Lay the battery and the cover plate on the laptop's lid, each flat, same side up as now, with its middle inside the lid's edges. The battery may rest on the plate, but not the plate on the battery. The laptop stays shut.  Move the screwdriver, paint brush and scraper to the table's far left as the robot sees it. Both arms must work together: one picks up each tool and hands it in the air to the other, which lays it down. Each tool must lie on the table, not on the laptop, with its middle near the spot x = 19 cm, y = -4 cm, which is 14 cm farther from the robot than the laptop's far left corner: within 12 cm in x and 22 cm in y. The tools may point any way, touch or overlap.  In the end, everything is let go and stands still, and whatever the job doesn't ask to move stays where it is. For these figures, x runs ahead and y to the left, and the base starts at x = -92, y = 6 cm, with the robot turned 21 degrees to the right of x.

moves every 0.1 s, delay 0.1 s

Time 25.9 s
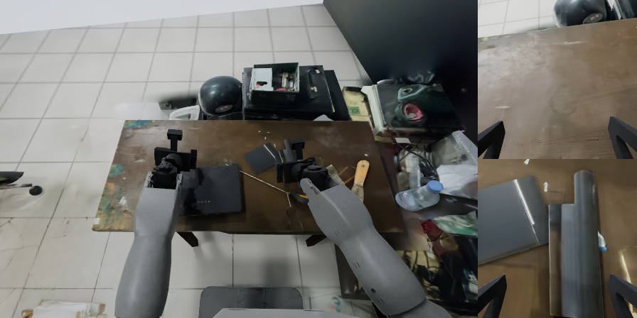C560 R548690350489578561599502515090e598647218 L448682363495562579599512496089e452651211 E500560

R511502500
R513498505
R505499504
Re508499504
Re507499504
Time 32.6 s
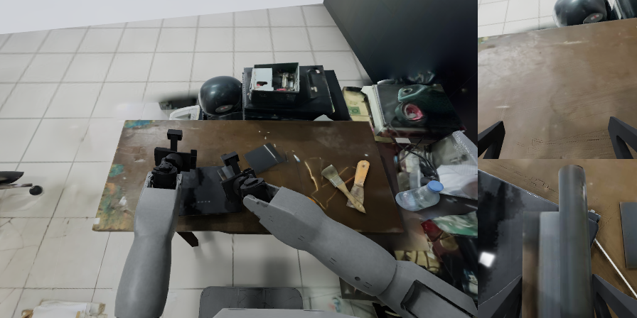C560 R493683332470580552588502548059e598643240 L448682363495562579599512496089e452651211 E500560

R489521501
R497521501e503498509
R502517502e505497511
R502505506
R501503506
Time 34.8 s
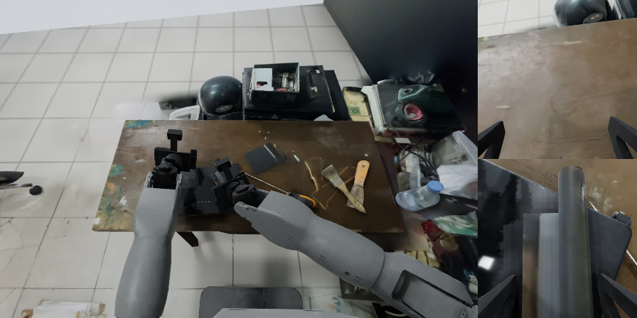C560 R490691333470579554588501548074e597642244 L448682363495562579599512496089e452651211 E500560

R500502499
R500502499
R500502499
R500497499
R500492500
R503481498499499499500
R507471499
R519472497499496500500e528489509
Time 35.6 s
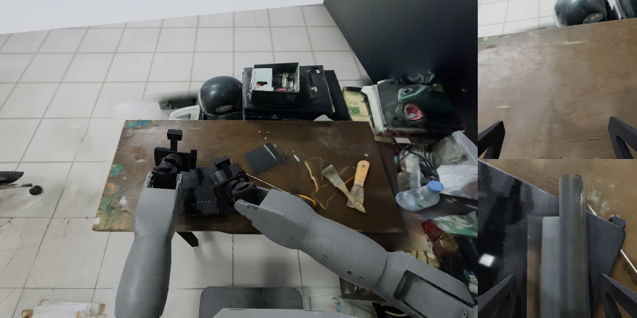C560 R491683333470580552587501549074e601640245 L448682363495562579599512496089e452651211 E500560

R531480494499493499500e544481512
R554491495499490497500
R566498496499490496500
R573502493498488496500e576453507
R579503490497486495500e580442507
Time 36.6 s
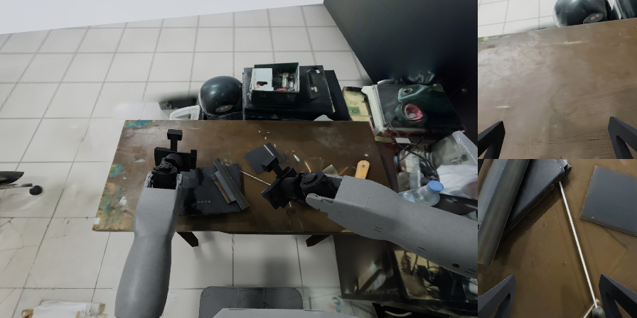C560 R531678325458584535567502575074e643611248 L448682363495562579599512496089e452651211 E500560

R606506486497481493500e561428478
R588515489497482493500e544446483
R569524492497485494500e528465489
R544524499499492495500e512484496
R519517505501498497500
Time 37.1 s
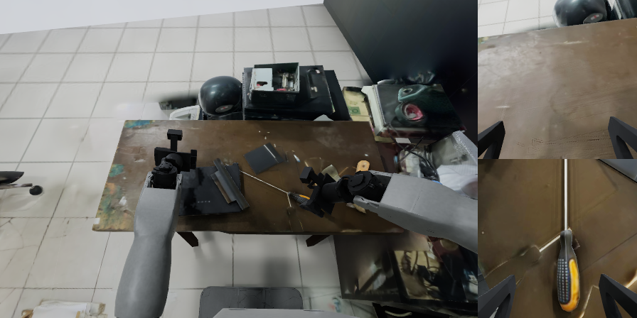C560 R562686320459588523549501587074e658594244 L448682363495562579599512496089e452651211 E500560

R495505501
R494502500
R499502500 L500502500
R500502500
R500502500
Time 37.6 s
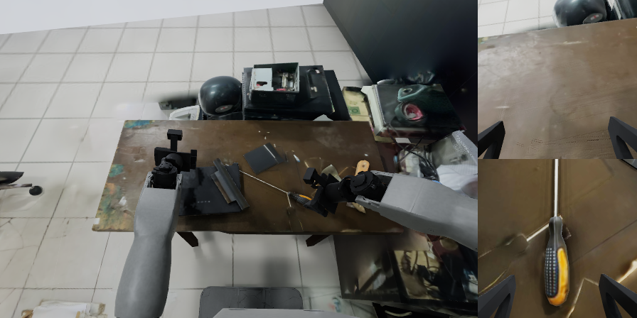C560 R559686321457587522547501588074e658594244 L448682363495562579599512496089e452651211 E500560

R501502500
R501503500
R501503500
R500502499 L500502499
R500502500
R500503500
R500502500
L500502499
R498506500500500499487 L500502499
R496510501500500499487
R492516503500500500494 L500502500
R489522504
R489522504
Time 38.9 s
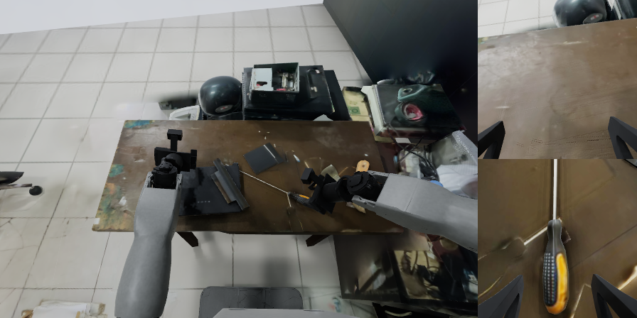C560 R557690323457587523548500588060e656596246 L448682363495562579599512496089e452651211 E500560

R489520502
R492517501
R494516500
R496512500
R497509500
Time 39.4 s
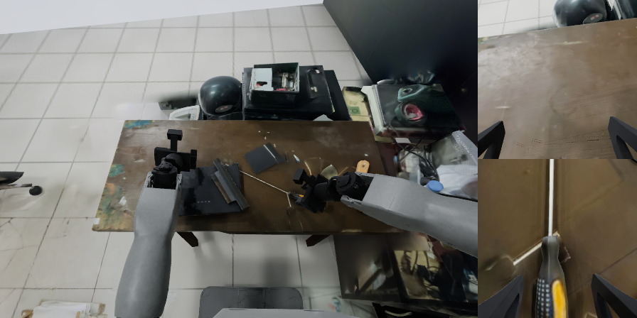C560 R554696325457587523548500588060e652601249 L448682363495562579599512496089e452651211 E500560

R498507499
R499505498
R499504497
R500504497
R500504498
R500505498
R500504498
R500503498
R500503498
R500503499
R500503499
R500503499
R500503499
R500503498
R500503499
R500503499 L500502500
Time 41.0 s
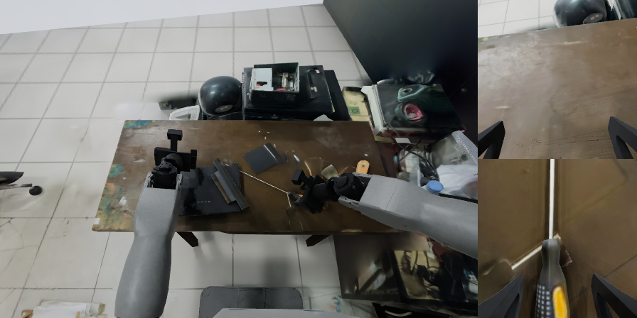C560 R553697325457587523547500588060e651602249 L448682363495562579599512496089e452651211 E500560

R500502500
R500502499
R500502500
R500502500
R500502500
R500502500
R500502500
R500502500
R500502500
R500502499500501500460 L503498499500502499481
R500502499500501500460 L505495498500503498481
R499502499500500501460 L509489497500507495490
R500502500500500500474 L514482496501510493500
R500501500500500500474 L514479494501511492500
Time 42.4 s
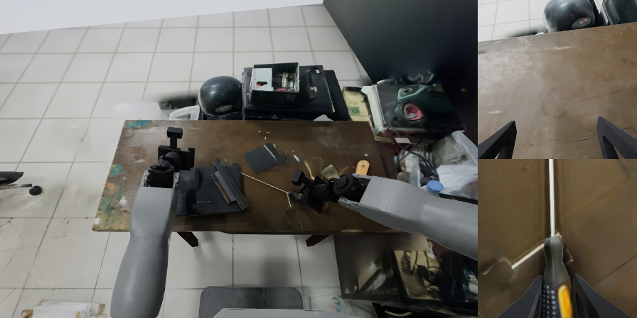C560 R553698325457587523548500588028e651602249 L452676362507561579599505487069e448650211 E500560

R500501500499500500474 L514479493500511492500
R502499499 L515479494500512492500
R504499498 L514478494500512493500
R513499493 L513478494500511493500
R522498490 L514477495501511492500
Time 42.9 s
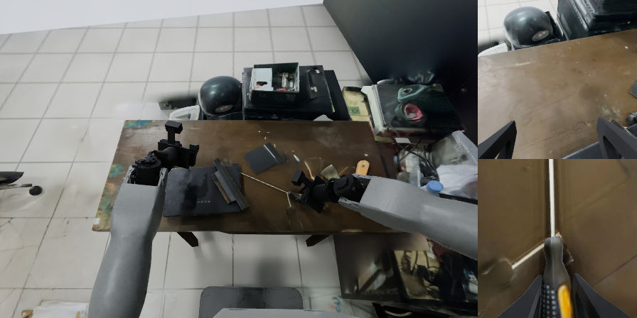C560 R554697324457587523548500588028e652600247 L461665359532558575594490467069e438649211 E500560

R531499485 L516478495501512492500
R534500483 L515478496501512492500e475495507
R534500481 L514478497501511492500e474494509
R531498480 L515480497501512493500
R523487483 L515482497501512493500
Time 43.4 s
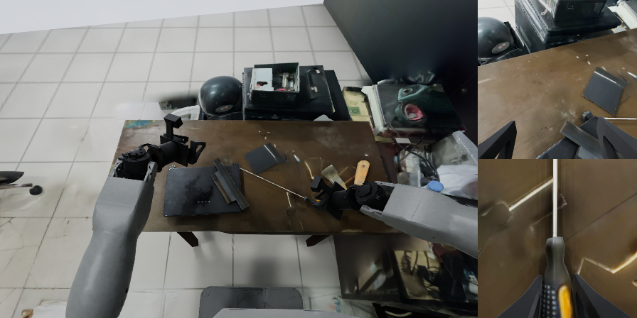C560 R570697316458588523548500588027e660593240 L469655355556551565582476448069e428646214 E500560

R516474491 L516483497502511492500
R504466500501500504490 L515486497502511492500
R497465505501501507490 L516489496501512492500e482494511
R486469513502501514490 L515491496500512492500e481493513
R476474514501500519490 L513490497501511492500
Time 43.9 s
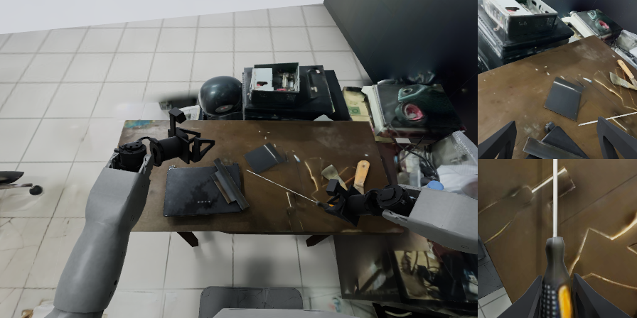C560 R571684313449583523548505588027e665586234 L480647352577539550563465431069e422643218 E500560

R470480515500500522490 L513492498501511492500
R468482517500500523490e492518503 L515494498501511492500
R468482518501501523490e490522503 L516497497501511492500
R467486512499501523490 L515497497501511492500e492496515
R466490507498499523490 L515498497501511492500e493496517
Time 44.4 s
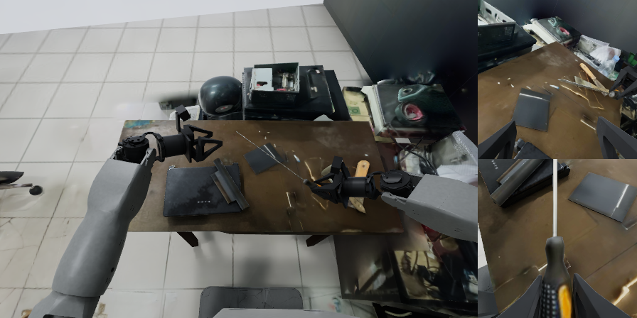C560 R556672323421556524542522588027e662591236 L488643349591525534542458420069e419641225 E500560

R466485513499500523490 L513498497501512492500
R466481518500501523490 L513498499501511491500
R467481517500501523490 L514498499501511492500
R466481516501500524490 L516498497501511492500
R466482515500500524490 L516497498501511491500
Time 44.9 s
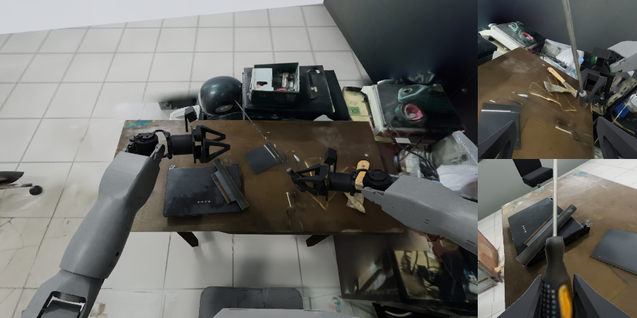C560 R541663330405519524530536588027e653603241 L495642346598512513517454413069e418640233 E500560

R465484514499500524490 L519497499501510491500
R465482515500500523490e466538507 L522498499501509492500
R465481516501501523490e462539506 L528498499501507495500
R465483514499501524490 L532499501500504497500
R466485512499500523490 L534498501
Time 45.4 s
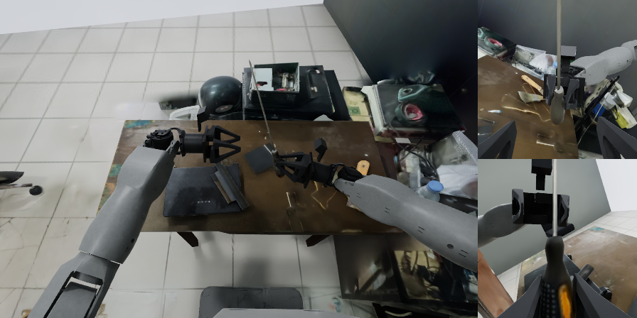C560 R526653338405480525513545588027e637618245 L506641344600501499499453412069e424640239 E500560

R467484513500500522490 L535500501
R477486512500500517490 L530500501
R484491508500500511490 L524500501
R493494504500500505490 L516499501
R500496504 L510500501
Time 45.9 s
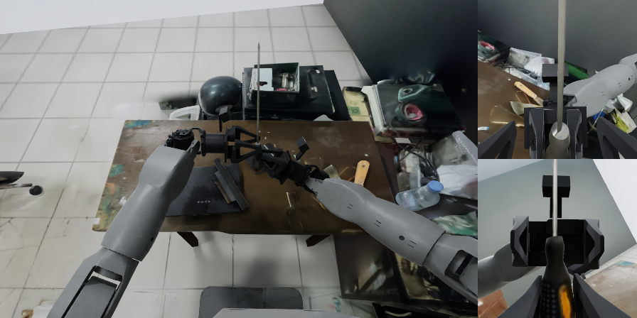C560 R514648341412458523500547588027e623628248 L518641344600500498498453412069e431642241 E500560

R503499503 L505501501
R503498503 L503501501
R502498503 L502500501
R502498502 L502501501
R502498502 L502501501
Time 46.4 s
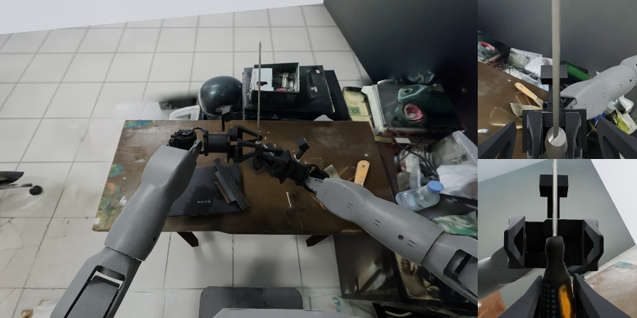C560 R515649341412458524501548588027e623629249 L519641344600500498499453411069e432643241 E500560

R502497503
R502497503
R502498502
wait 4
L498504500500500500460
L497507500500500500460
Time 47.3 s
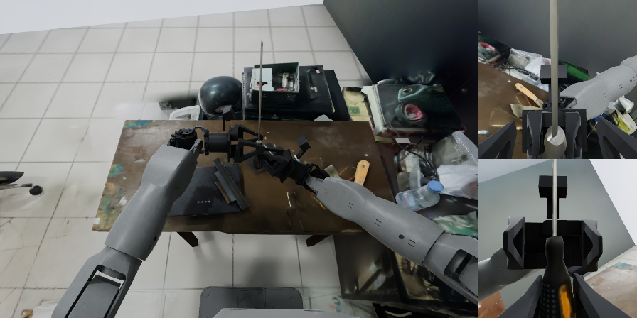C560 R515649341413458524501548588027e623629249 L519641344600500499499454411055e432643242 E500560

L497506500500500500460
L498505500500500500465
L499503500501500500480
L499503500501500500481
L498503500500500500481
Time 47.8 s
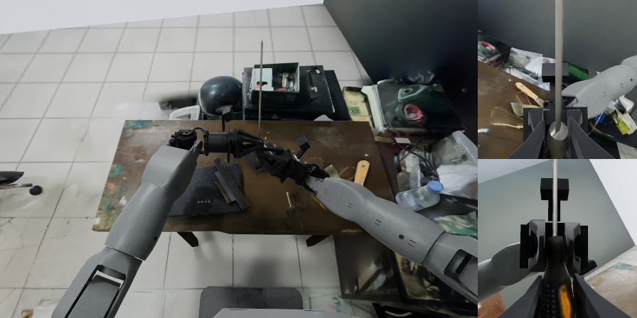C560 R515649342413458524501548588027e623629249 L519642344600500499499453412020e432643242 E500560

L498503500
L499503500
L499503500
L498503499
L499503500
L499503500
L498503500
L499503499
L499503500
R500501500500500500540 L499503500
R500501500500500500540 L499503499
R499502501500500500540 L499503500
R499505501500501499523
R499505501500501499509
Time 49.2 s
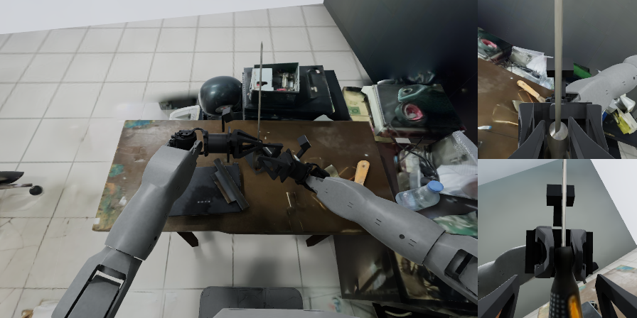C560 R515647341413456523500547589073e623628249 L519644345600501499500453412020e432643242 E500560

R500506501
R500506501
R499506501
R499506501
R501506500
R503507500
R512512498 L490504504502501503490
R521515496 L481507508503501507490
R532521496497502494500 L462513518505501514490
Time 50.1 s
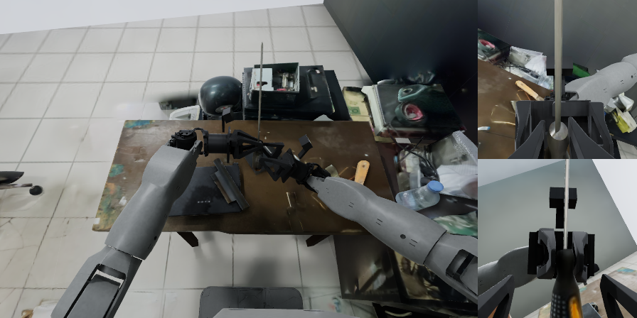C560 R519647340413455522499545589076e626627247 L518644344600503496498455411020e429640244 E500560

R538525495496503489500 L446517527507501519490
R541523495495504484500 L438518532508502522490
R540520495495505481500 L437517532508502522490
R540517496495505479500e539474481 L439516532508502522490
R541518496494505478500e536473481 L440517530508502522490
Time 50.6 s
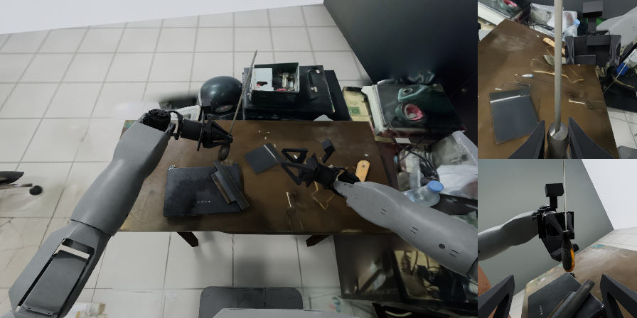C560 R537655340407480532519549585076e641617241 L491654357592539495509468406020e414629255 E500560

R541520495493505478500 L440516530508502521490
R541518495494505479500 L439515530508502521490
R541517496495505479500 L438516531508501521490
R540517496495505478500 L439515531508502521490
R541516497495505478500 L440515530508502521490
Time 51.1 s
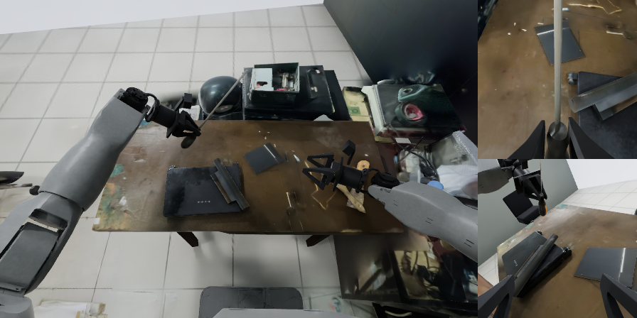C560 R556663337411518541544548576076e656603233 L463664371572570498512485402020e405617265 E500560

R541514498495505479500 L440514531508502521490
R542514500495506478500 L439514531508501521490
R541514499495505478500 L439514532508501521490
R540514497495505479500 L440514531508502521490
R542514498495505479500e510485491 L441514531508502521490
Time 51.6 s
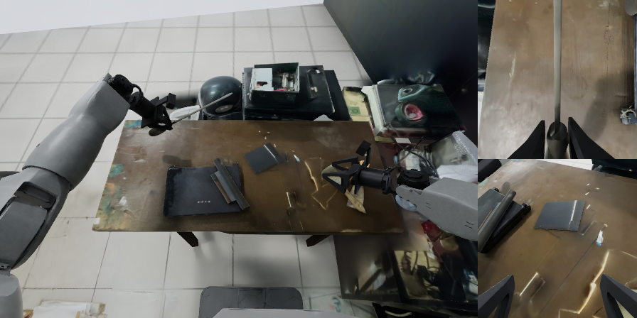C560 R575669336427552545566535566076e664590229 L434673384541591506508502400020e403609274 E500560

R540515498495505479500e507489492 L448516527508502520490
R539516499495506479500 L455519524508501519490
R530527494494505479500 L474528516507502517490
R524530496495505479500 L490535509506502516490
R512532499496504481500 L499536504504502512490
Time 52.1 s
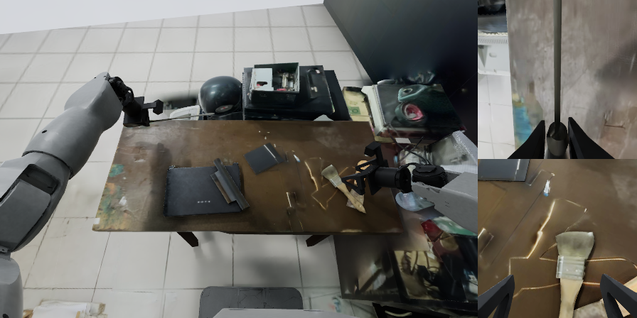C560 R594678335457578544582513556076e666586228 L413685394509598518502517402020e406605279 E500560

R502533500496503484500 L503534502503501509490
R498527501497502489500 L501527500502501506490
R499520501498502492500 L499521499501500503490
R502511502500501495500 L498514500
R505505502 L497510500
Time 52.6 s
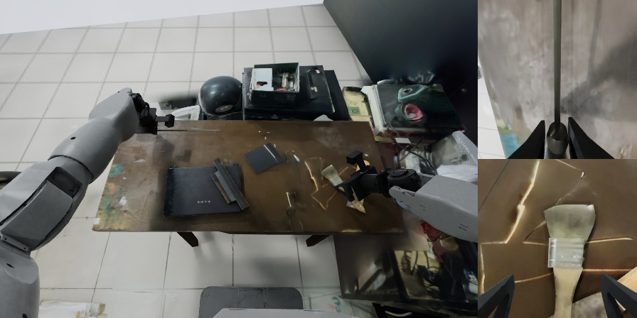C560 R591688334471587541584503554076e663592231 L416697393502598520499520402020e411609280 E500560

R506504502 L498504502
R506503502 L497502502
R505503502 L498502501
R505504501 L498502502
R505504501 L498502502
R505503501 L498502502
R505503502 L499501502
R505504501 L499501502
R504504501 L499501502
R504504501 L498502502
R504504501 L498502501
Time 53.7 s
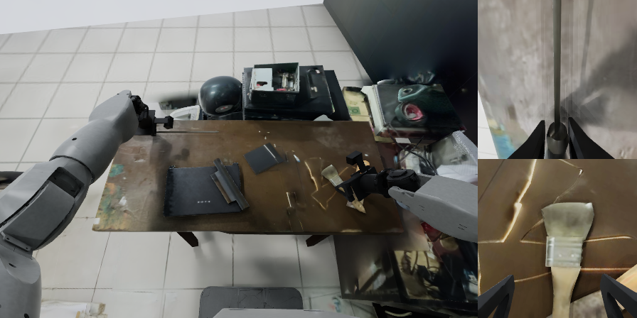C560 R592688334471587541584503554076e662593231 L414698393501598520499520402020e412609280 E500560

R504504501
R504503502 L499501501
R503502501 L498502501
R501501501 L498502501
L499502501
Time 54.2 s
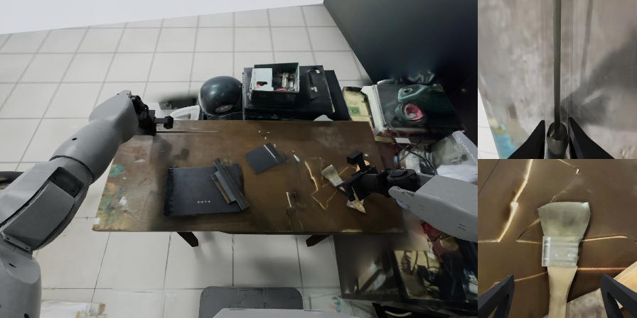C560 R593688334472587542585501553076e662593231 L414698394501598520498520402020e412609280 E500560

R500502500
R501502500
R501502500
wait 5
R499505502 L500501500500500500524
R498509504500501500500 L500501500500500500524
R498516507500503500500 L500501500500500500521
R493522508500503501500 L500502499500500500505
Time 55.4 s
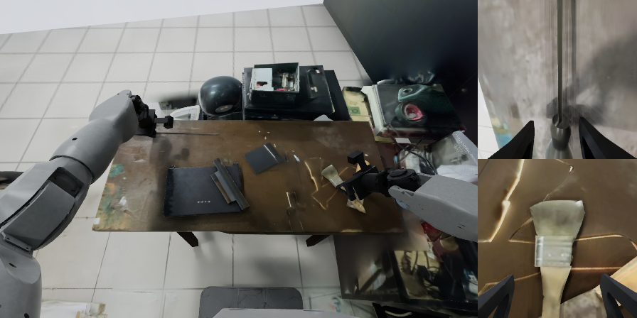C560 R594690336475587543586500552076e661594232 L414697394501598520499520402041e411609280 E500560

R491522507 L500495499
R492520505 L499489499
R495516505 L499477499
R496513505 L494469498
R496509504 L493473499
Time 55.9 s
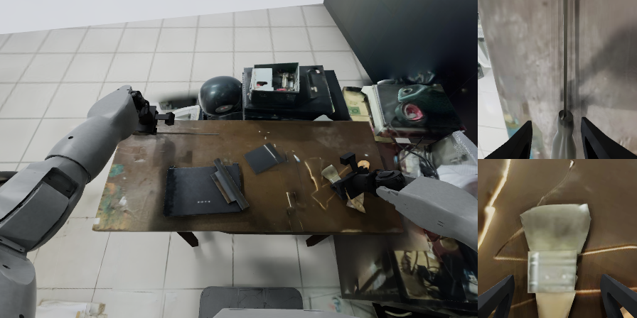C560 R592698339475587543587500550076e657600234 L416689394501598521498521402042e409608279 E500560

R496506503 L494481499
R498504502 L498492499
R498504501 L500499498
R498504500 L500502498
R498504500 L500503498
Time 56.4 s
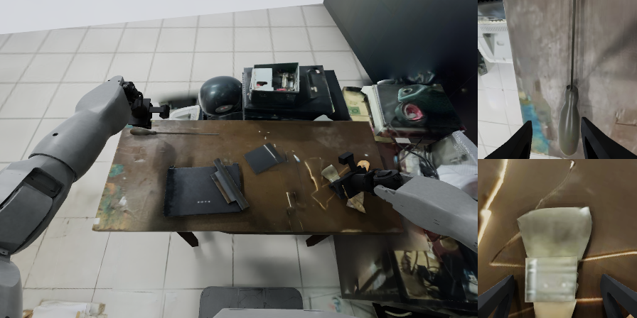C560 R592699340474587543586501550076e656601235 L415684395501598521498521402042e405606278 E500560

R498503500 L501503498
R498503499 L500502498
R498503499 L500503498
R498503500 L500503498
R498504500 L500503498
R498504499 L500502498
R498503499 L500502498
R498503500 L500503498
R498503500 L501503499
R498503500500500500460 L505500495498499498530
R498503499500501500460 L510498492497499496530
R501503501500501499460 L521493485495497490518
R504503501500501499460 L526489478493495486500
R504502501500501499460 L529488473491495484500
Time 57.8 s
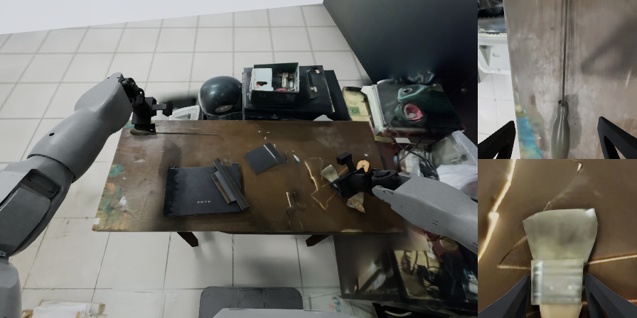C560 R590699340473587542586502551049e656601235 L424679390514598515505515401071e403606276 E500560

R504501501500501499460 L530489471490495483500
R504492501 L532489472491495483500
R503483501 L533489472491495483500
R495474500500500504490 L533490471491495483500
R489466502501499508490 L533491471491495483500
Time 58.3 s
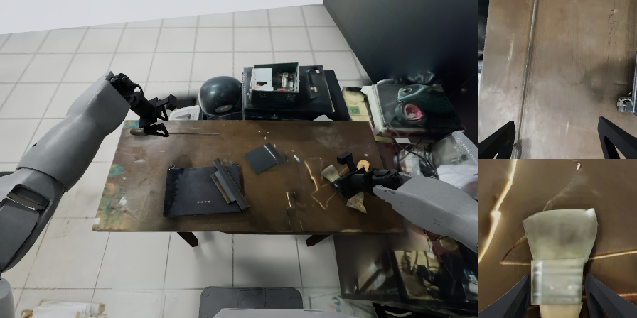C560 R589695339473587542587502550049e657600235 L441669377543590502516495401071e400610269 E500560

R480469502502498513490 L533493470490496484500
R473474501503498517490 L533494470490496483500
R467479499503498520490 L534494471490495483500
R463481499502498522490 L535496471490495483500
R460484496501497522490 L536498470490496483500
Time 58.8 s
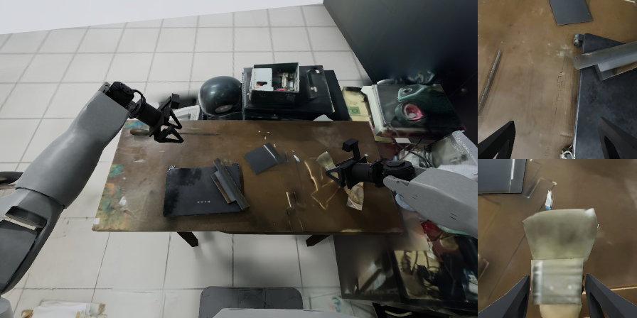C560 R576678343447571546581524554049e659598234 L456662365569573495520474406071e400616261 E500560

R459485496502497523490e491519495 L539499469490496482500
R459485497502498523490e488522494 L540500469490496482500
R460487496502498523490 L539502469490496482500
R460487495501497523490 L539503470490495482500
R460485497501497523490 L539504470490495483500e514524473
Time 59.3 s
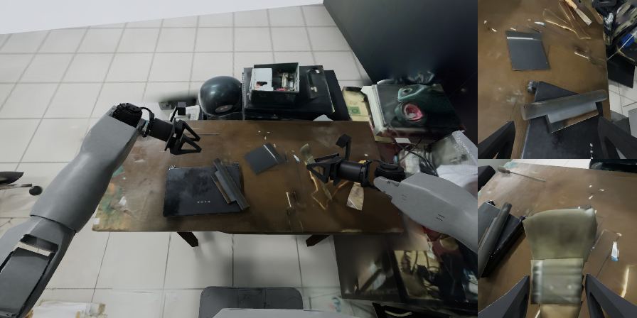C560 R555668342421542545561551561049e654606233 L474658352589546492516453413071e405626250 E500560

R460484499502498523490 L539504470490496482500e516524472
R460482500503498524490 L537503471491496482500
R459483499502497524490 L538503472491495482500
R459484498502497523490 L540503470490495482500
R460483500502498524490e464537499 L540504472491496484500
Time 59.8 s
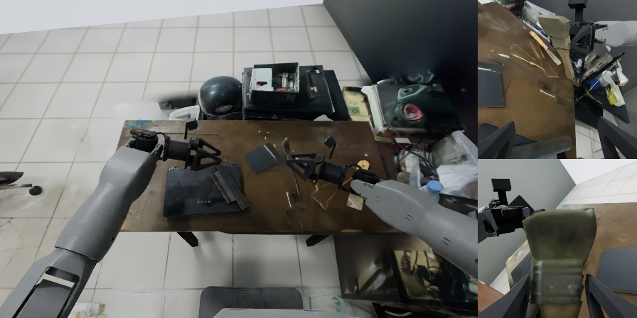C560 R536658342409504541533567567049e642618235 L492657339599515495506436423071e414636237 E500560

R460482500502498524490e459538499 L540504475492497486500
R459485498501498524490 L539502484495498491500
R459486496501497522490 L538501491497498494500
R471489498501498516490 L535500497
R482492500501499511490 L533499499
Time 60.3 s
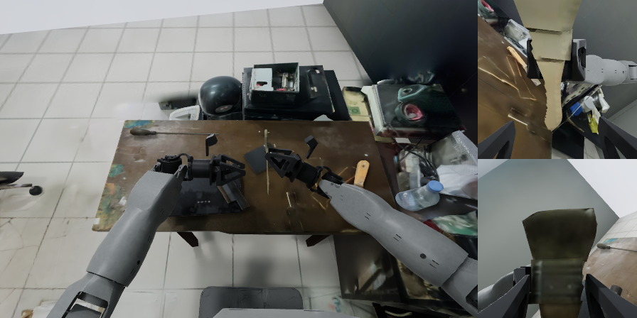C560 R517649341412469536504571571049e626631236 L509658332600500499500430429071e426644229 E500560

R493497501500500505490 L527500499
R501501502 L523500499e507503505
R503500501 L515499501e502501505
R503501501 L508499501
R502501501 L502499503
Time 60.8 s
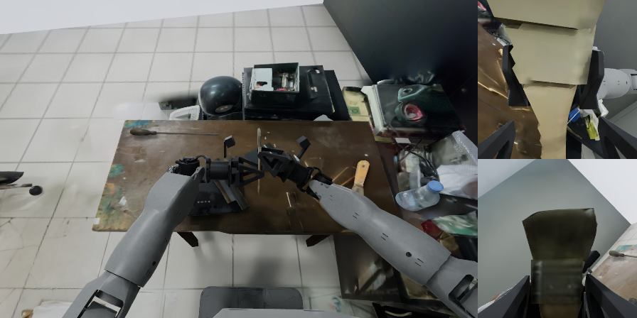C560 R516648342414465536501570571049e622634237 L520658330600499498498429430071e431645229 E500560

L501500502
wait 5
R501502499
R501502499
R501503500
R500502500
hold
hold
R500502500 L500503501500500500460
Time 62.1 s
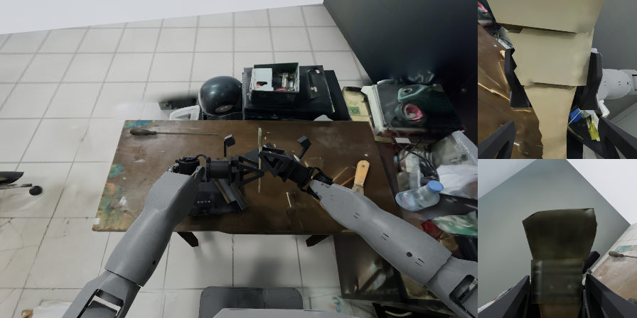C560 R516648342414465536501571571049e622634237 L520658331600499499499429430071e431645230 E500560

R500502500 L500504503500500500460
L500504502500500500460
R500502500 L499503501500501500462
R500502500 L500502499500501500468
R500502500 L500501500500500500468
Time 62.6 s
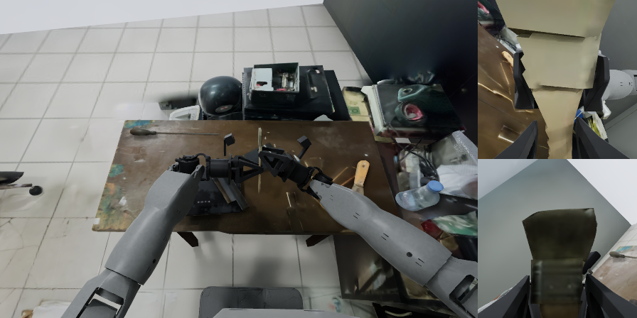C560 R516647342414464536501570571049e622634237 L519658332600500499499429429032e431645230 E500560

R500502500 L500502499500500500468
L500503499
L500504499
L500504499
R500502500 L500503499
L499503499
L500503499
L500502499
L500503499
R500502500500500500518 L500503499
R500502500500500500518 L500503499
R500502500500500500516 L500503499
R500502500 L500503499
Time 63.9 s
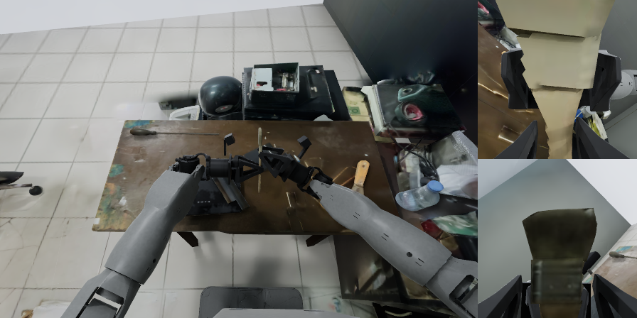C560 R516647342414464536501570571065e622634237 L519658332600500499499429429032e431645231 E500560

L500503499
L500503499
L499502499
R504503498 L499502499
R507504497 L500502500
R519509493501499499500 L493504504501502504490
R529513489502498498500 L486505509503503508490
R536516492505496494500 L473506519507505514490
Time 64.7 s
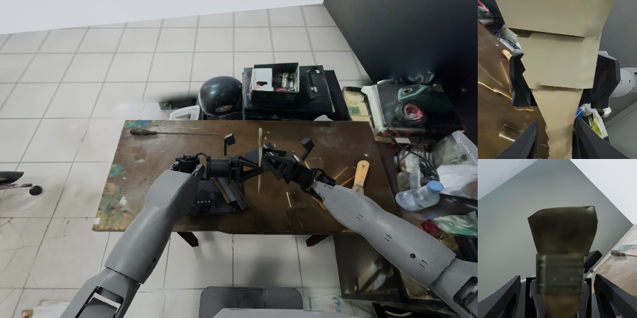C560 R521649339413464534499569572065e625632236 L519659332600504496500431428032e428643234 E500560

R538516495508493490500 L462507527509507518490
R535513499512490486500 L456507532510507520490
R533507504515489485500 L455505534510507520490
R533502508516489485500e514484519 L456505532510507520490
R533503507515488485500e512485518 L458507530509507521490
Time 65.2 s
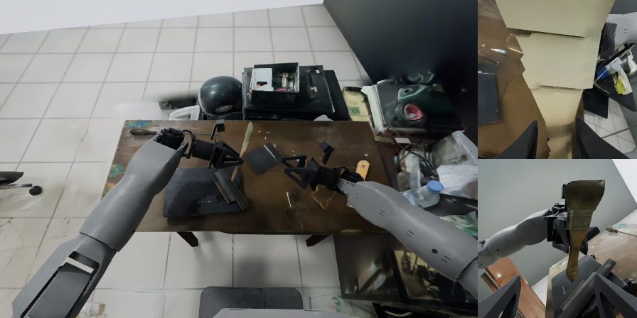C560 R538656336403480512499553585065e634624239 L500664345591539487511445417032e416633250 E500560

R532507504514488485500 L458506530509507521490
R531508504515488485500 L458505532510507520490
R531506505515488485500 L458503533510507519490
R532504507515489485500 L458504532510507520490
R533504507516489485500 L458504531510508520490
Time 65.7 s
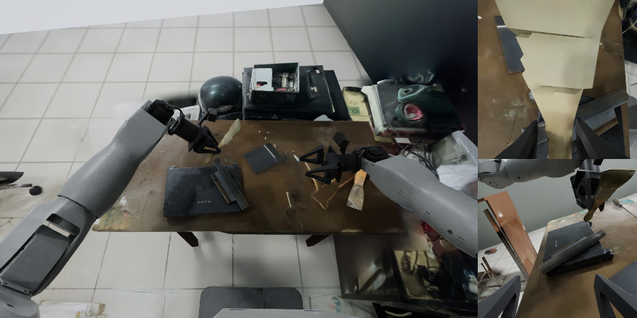C560 R553660336401507487490532594065e640615247 L481670358569571485516465408032e408620265 E500560

R533505505515488485500 L459504530510508520490
R532506504515487485500 L459504531509507520490
R531505505515488486500 L459504531509507519490
R532504505515488486500 L460504530509507519490
R533505504515488485500 L461505529510507519490
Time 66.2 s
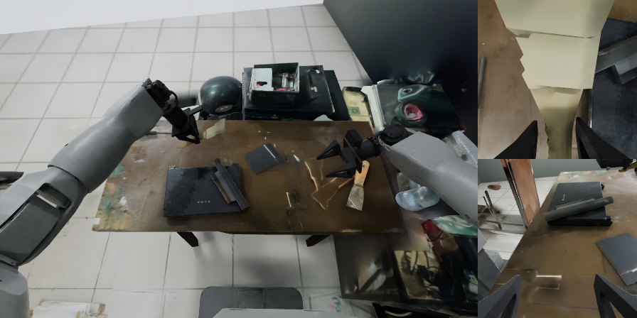C560 R568664336412538472474511596065e645607253 L462674371537592490510485402032e406610275 E500560

R533506504515488485500 L468512524509506518490
R532505504515488486500 L474518520508506517490
R530504503515487486500 L485529512506506515490
R530505503514487485500 L495536506506505512490
R531505504514487485500 L505537502504504509490
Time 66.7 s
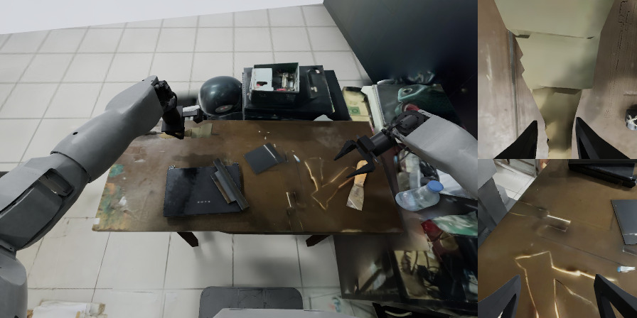C560 R585668337433567468454497589065e649599254 L448685380507600502503502400032e408607279 E500560

R531504504515488486500 L505535499503503507490
R531504503515488486500 L504528499502502504490
R532505502514487485500 L502522498
R531507502514487485500 L500515499
R529507502515487486500 L500509500
